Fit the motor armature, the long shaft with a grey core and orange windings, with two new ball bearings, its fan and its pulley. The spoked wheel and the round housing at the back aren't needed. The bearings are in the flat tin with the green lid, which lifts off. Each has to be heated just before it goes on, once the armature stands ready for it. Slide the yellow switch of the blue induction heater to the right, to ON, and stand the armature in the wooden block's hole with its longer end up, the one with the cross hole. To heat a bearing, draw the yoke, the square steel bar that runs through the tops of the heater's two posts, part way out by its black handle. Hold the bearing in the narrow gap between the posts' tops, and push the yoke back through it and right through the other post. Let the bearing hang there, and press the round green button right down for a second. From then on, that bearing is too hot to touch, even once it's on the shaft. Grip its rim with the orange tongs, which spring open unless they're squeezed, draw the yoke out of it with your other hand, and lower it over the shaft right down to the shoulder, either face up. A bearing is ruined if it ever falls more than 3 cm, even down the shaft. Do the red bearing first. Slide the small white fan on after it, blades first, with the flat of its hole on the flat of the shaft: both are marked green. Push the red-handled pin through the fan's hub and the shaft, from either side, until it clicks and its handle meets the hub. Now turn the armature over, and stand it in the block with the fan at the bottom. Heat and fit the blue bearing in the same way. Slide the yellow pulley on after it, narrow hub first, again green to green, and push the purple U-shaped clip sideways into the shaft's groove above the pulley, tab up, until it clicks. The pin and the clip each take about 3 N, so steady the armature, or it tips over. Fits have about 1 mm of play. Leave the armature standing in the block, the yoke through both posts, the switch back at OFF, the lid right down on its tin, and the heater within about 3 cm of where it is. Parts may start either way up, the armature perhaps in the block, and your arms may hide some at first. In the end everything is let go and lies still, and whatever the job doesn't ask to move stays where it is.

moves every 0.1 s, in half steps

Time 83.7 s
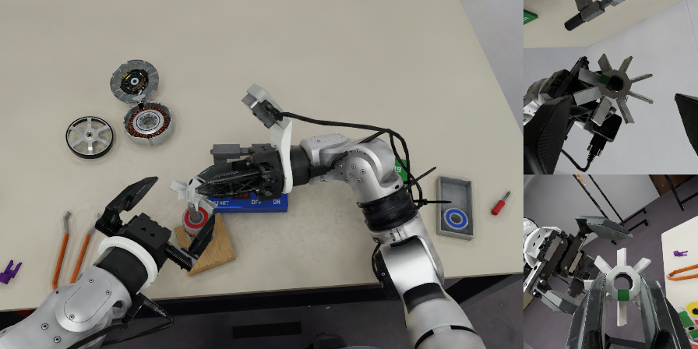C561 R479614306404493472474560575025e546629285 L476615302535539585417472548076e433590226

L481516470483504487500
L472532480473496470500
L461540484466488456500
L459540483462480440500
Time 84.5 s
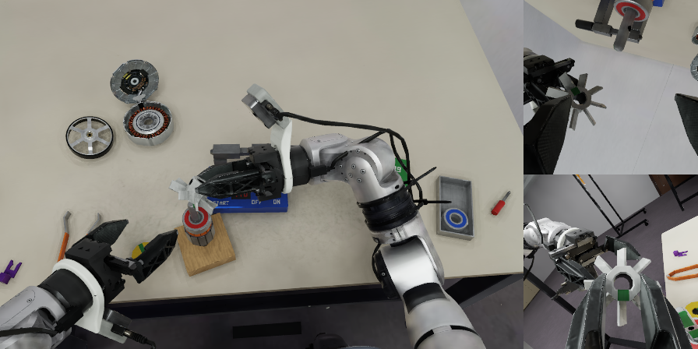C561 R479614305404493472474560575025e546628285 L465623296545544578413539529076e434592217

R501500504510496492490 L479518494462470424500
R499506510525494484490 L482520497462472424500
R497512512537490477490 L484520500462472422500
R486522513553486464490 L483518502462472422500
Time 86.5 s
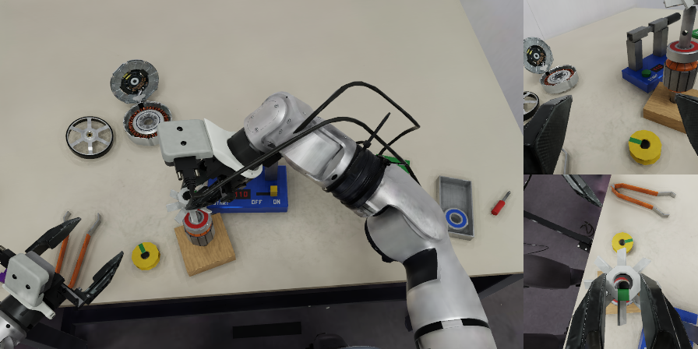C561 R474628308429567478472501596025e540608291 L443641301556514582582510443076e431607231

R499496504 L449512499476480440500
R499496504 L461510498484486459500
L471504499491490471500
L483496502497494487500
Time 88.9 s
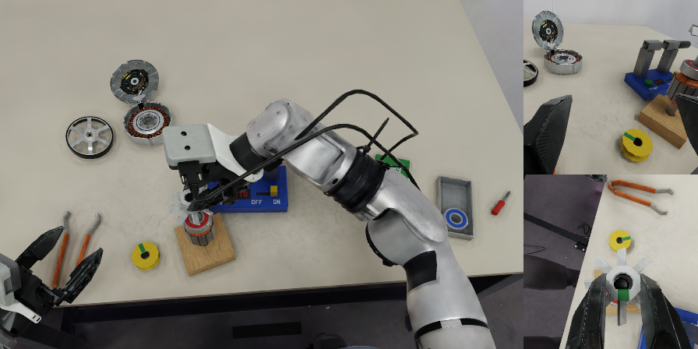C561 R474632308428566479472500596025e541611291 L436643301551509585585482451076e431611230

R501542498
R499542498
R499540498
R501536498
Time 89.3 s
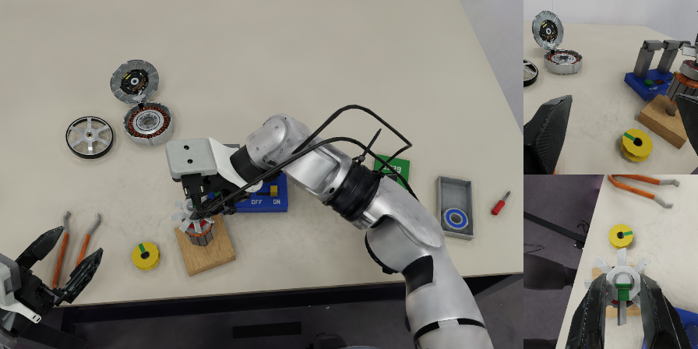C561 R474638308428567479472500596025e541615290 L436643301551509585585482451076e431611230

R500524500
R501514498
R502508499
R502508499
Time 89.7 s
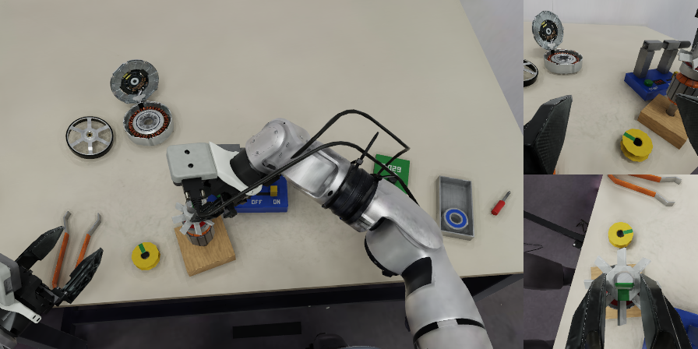C561 R473640308428567479472500596025e541616290 L436643301551509585585482451076e431611230

R502506499
R502506499
R502506499
hold
hold
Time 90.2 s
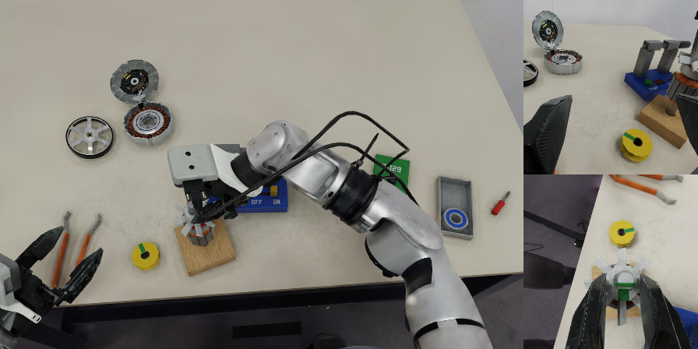C561 R474641308429567479472500596025e541616290 L436643301551509585585482451076e431611230

hold
hold
R500500500498500499518
R500500500498500499518
R510492503498500499515
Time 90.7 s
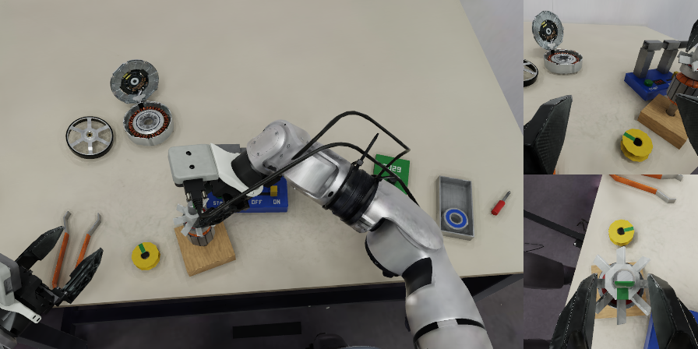C561 R474641308429567479472501596040e542616290 L436643301551509585585482451076e431611230

R515482504
R533468509499502502500
R543456511
R550464507499510510485
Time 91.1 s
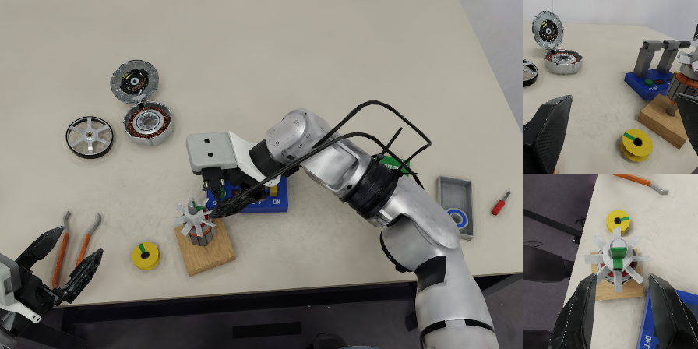C561 R481637311428567481475500597038e547616290 L436643301551509585585482451076e431611230

R549478502500516516485
R569492504499530529490
R587494506501542535500
R607496509502556540500
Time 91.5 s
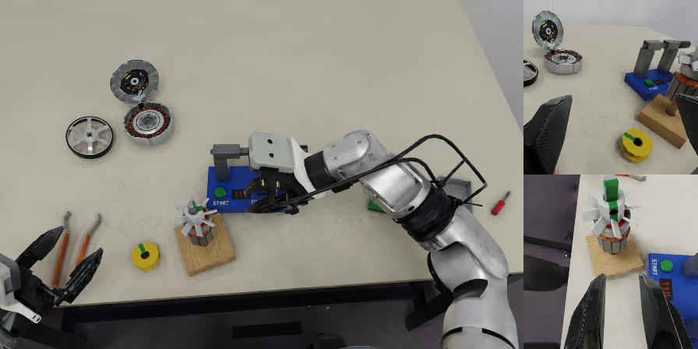C561 R496640313418557497497501600026e563623282 L436643301551509585585482451076e431611230

R611490510506564541500
R616488516505570536500
R617486520507572535500
R618488522505574528500
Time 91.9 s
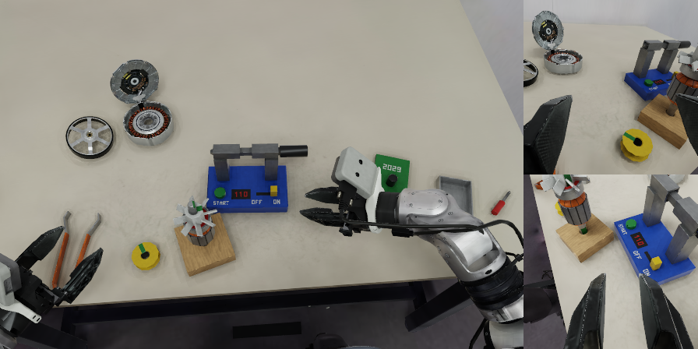C561 R517644314415542533539507592026e578633262 L436643301551509585585482451076e431611230

R622494525504576524500
R622500523499576518500
R626510522496578515500e489534416
R627516519493578511500e480532433
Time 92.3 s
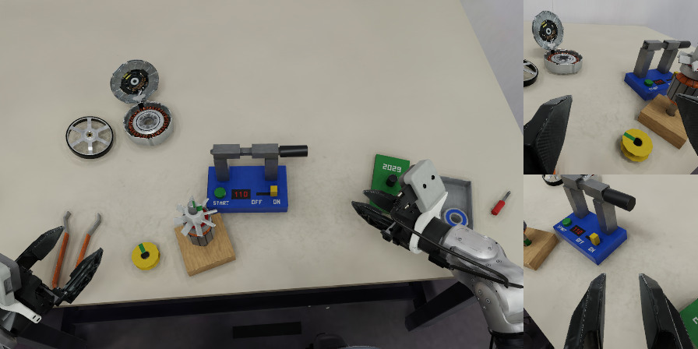C561 R539646318436535569576515563026e579639245 L436643301551509585585482451076e431611230

R630526517488578505500
R629534513485578500500
R628538508482578499500
R627542506480578499500
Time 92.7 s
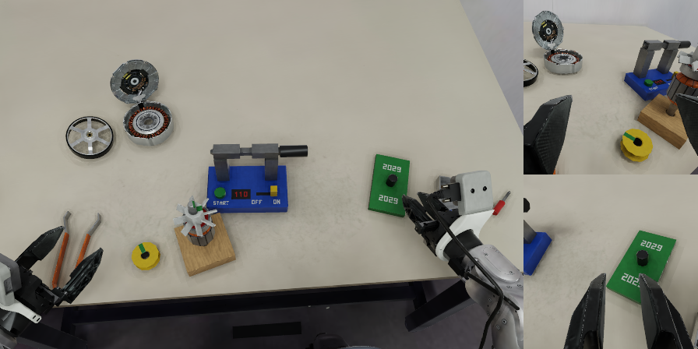C561 R561651322474540588596519519026e574644240 L436643301551509585585482451076e431611230

R625546504478578496500
R625550504475578493500
R626552502473576493500
R624556499471576491500
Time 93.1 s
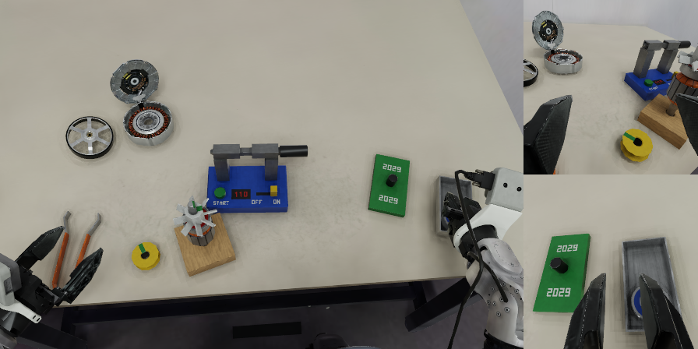C561 R582657324516550585595516472026e569647245 L436643301551509585585482451076e431611230

R625560495470576488500
R607554493472566489500
R593546493476554488500
R564536492482538491500
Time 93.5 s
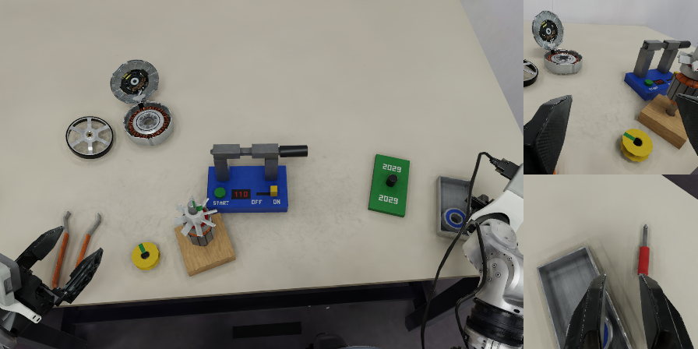C561 R599665325548559565578506438026e566647254 L436643301551509585585482451076e431611230

R543526493486524492500
R522512495491512494500
R511504497495504495500
hold
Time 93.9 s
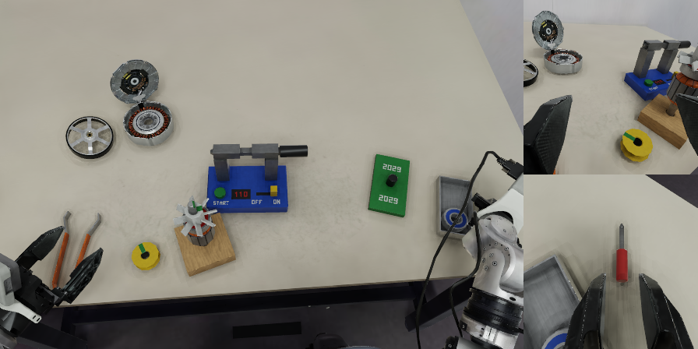C561 R604668324554561558572502431026e566647257 L436643301551509585585482451076e431611230

hold
hold
hold
hold
hold
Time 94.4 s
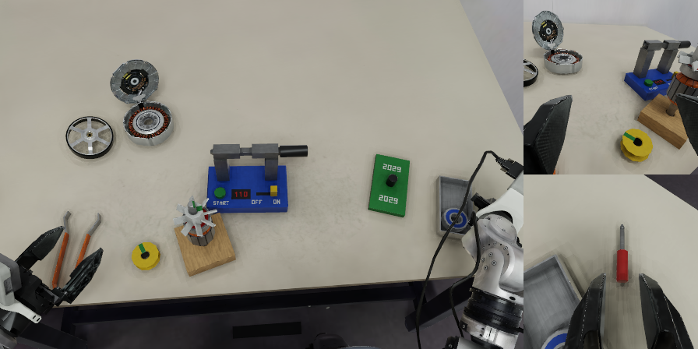C561 R604668324554561558573500431026e566647257 L436643301551509585585482451076e431611230

hold
hold
hold
R503506503497502503500 L508502500498498501484
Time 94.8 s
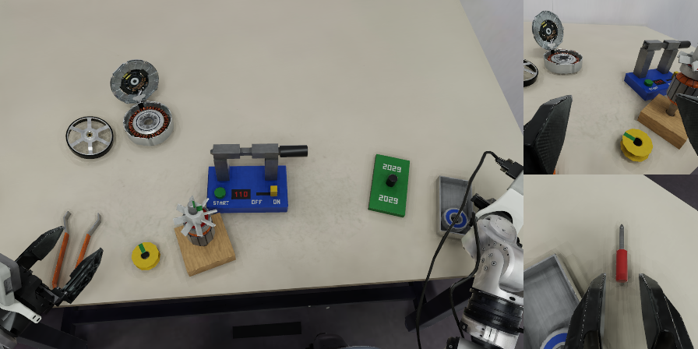C561 R604668324554561558573500432026e566646257 L436643301551509585585482451074e431610230

R505514505494504507500 L518506501495498503484
R510530509489504510500 L545514501490494506490
R514542510489504512500 L565522504489492510500
R512540509491502510500 L584528495495492511500
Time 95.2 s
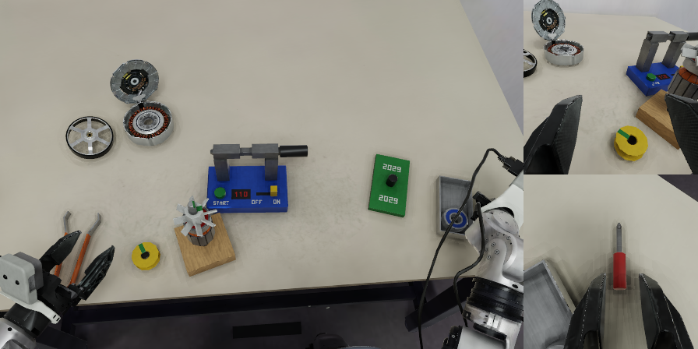C561 R606672325553566553571499430026e567645260 L443646301546516588589484457061e431609228

R506534510494500509500 L590534488504494509500
R503520505495500505500 L600532480520496509500e505548495
R501510504 L611530477531498508500e510574503
R497504503499500502474 L607516493535496507500
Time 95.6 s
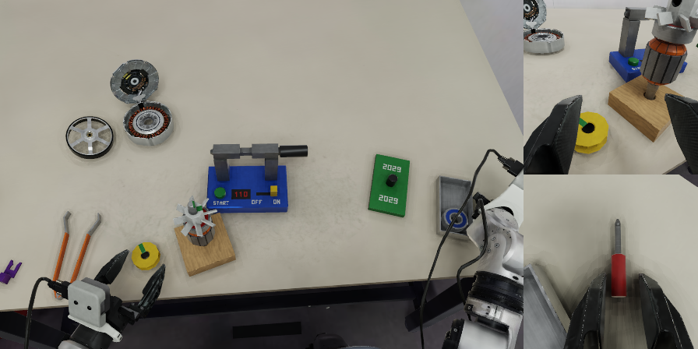C561 R607675326552568551571499429020e568643262 L459654297541512591591491460061e432617228

R496504501499498502474 L598504511535492509500
R494504500491498510487 L576514524523484508500
R494504500482498520490 L564518531514478508500
R494506498485500519490 L542516529507478506500
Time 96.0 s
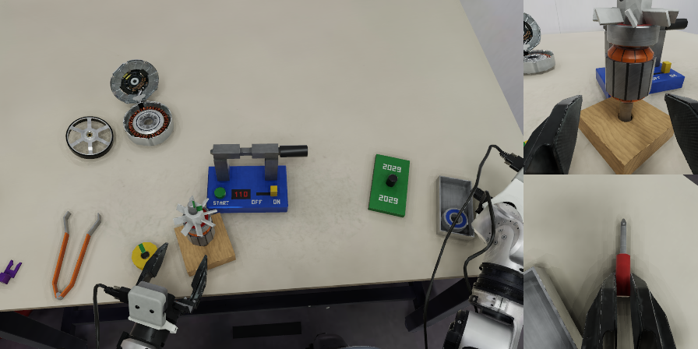C561 R607674326548573548572499430011e568642264 L472657302530501595595500470061e436628233

R495508497491500512490 L529512522503484505500
R493510496497500505490 L515506512501492502500
R493510496 L511502505
R492510498 L508496500
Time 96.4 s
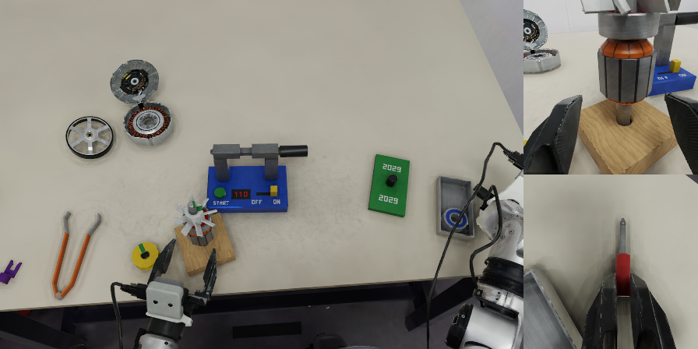C561 R607674326547574547571499430010e569640265 L474659304525501597597502475061e439631235

R492510498 L510496501
R492508498 L511496499
R492508498 L511496499
R494508498 L509496498
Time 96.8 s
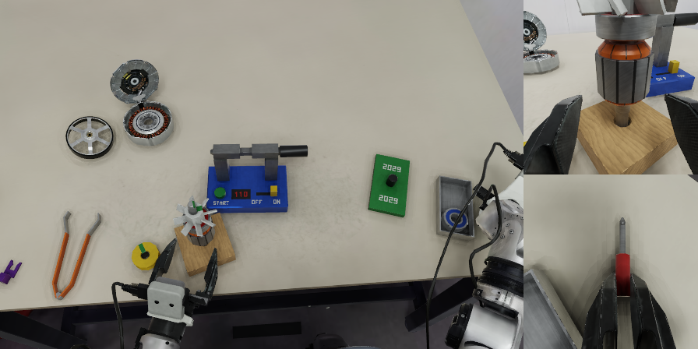C561 R607674326547575547571499429010e569640265 L474658304525501597597502475061e439631235

R494506498 L506498500
R496506499
R496504499
R496504499
R496502499
hold
R498488499 L502500509
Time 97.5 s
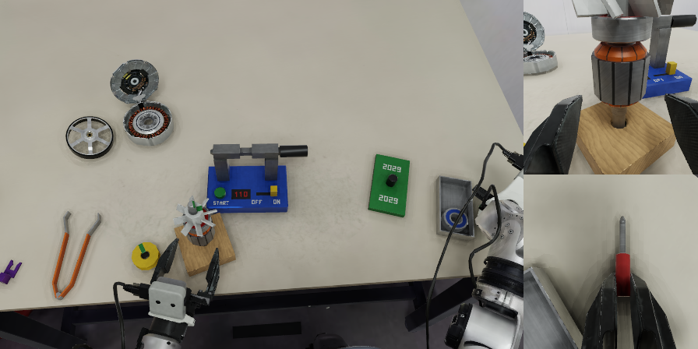C561 R607675326547575546571499430011e569640265 L475658304525500597597501475061e439632235

R500476500501500498490 L503498519
R500464500501498496490 L504500534
R501454502503498495490 L503500546
R484444504508484492490 L503502544
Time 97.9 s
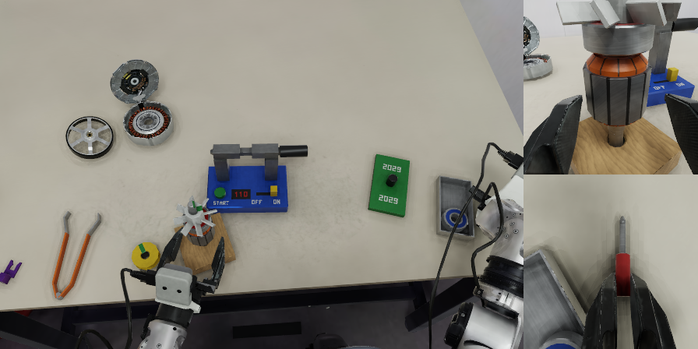C561 R604673325543578545574498433011e569641265 L477658310526500596596501474061e440632238

R467440506513472489490 L501502537
R435434504518450486490 L496502522
R410430506521434485490 L495500513
R389426506521422483490 L494498507499498502460
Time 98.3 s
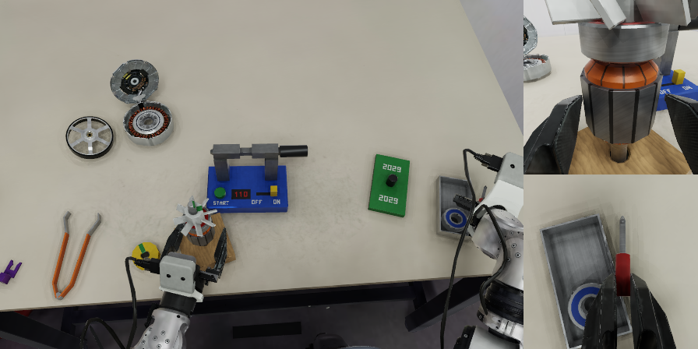C561 R591666323530574560591497459011e571643258 L477658313526501597597502474055e442633241

R381426506521418485490 L495498505499498502460
R379430504522418485490 L497498503500498500460
R377434503522418487490e555458465 L497498503500500500460
R373438502521418489490e554448475 L497498503500500500460
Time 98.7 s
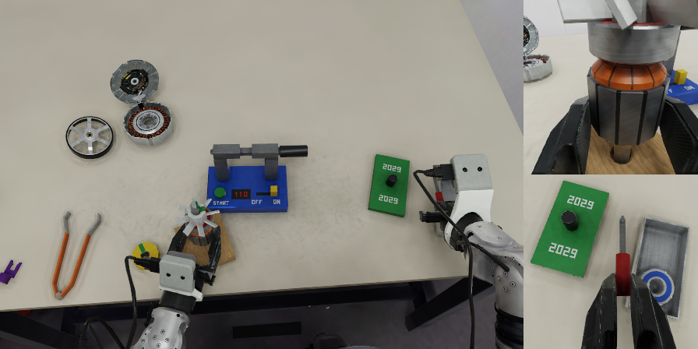C561 R571658322501568573599491507011e577639252 L477658313525501597597502475044e442633241

R369440503523416491490 L497498503500498500460
R368446501520416493490
R374448500523418491490
R378450499523420491490
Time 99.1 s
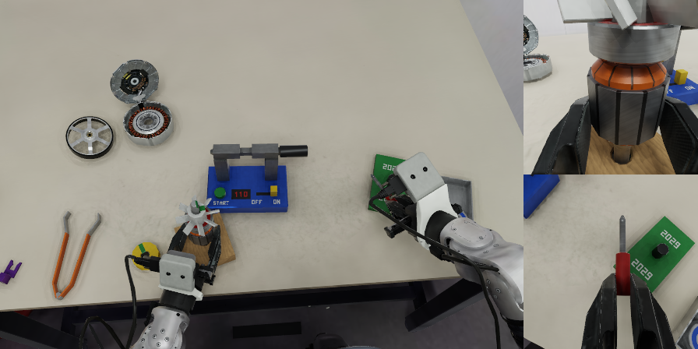C561 R548652320465564569583487554011e584630253 L477658313525501597597502475044e442633241

R379452497523418491490
R379454497521418491490
R381460496521418489490
R384468495519420490490
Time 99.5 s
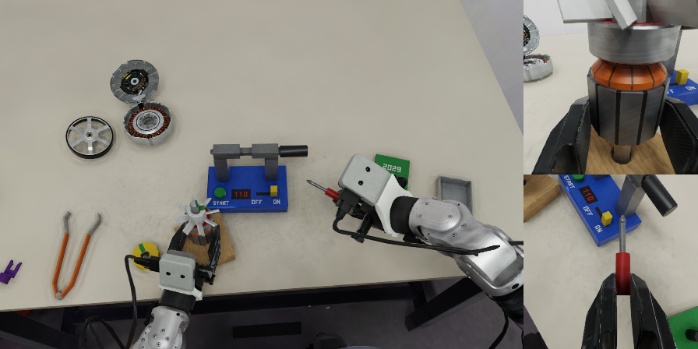C561 R525645317437560548546479586011e582624263 L477658313525501597597502475044e442633241

R386474493520420489490
R388478494520420489490
R390482492518420488490
R408486497517432490490
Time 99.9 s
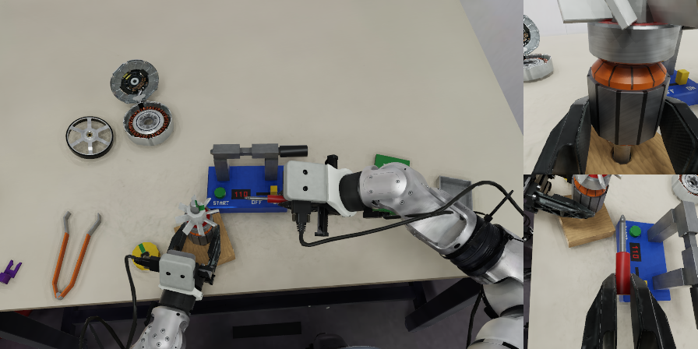C561 R503642314423561517498471596011e573621277 L477658313525501597597502475044e442633241

R424490499517442492490
R451490504514462495490
R467486508513474497490
R486482513512488501490
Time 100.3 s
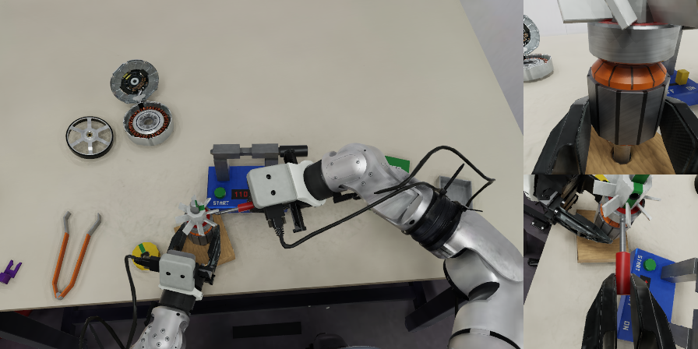C561 R494643312424565499474470592011e565621283 L477658313525501597597502475044e442633241

R495478513512494503490
R500476515511498505490
R498476514511500505490
R498474514513500505490
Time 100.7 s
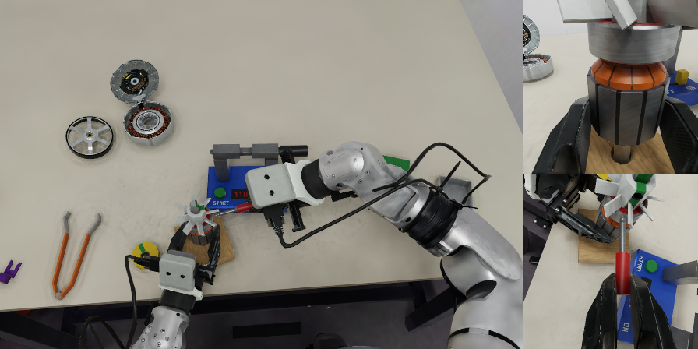C561 R494644313424565498473470592011e564621284 L477658313525501597597502475044e442633241

R496474514513500505490
R497476510511500505490
R498484508507500504490
R499492504
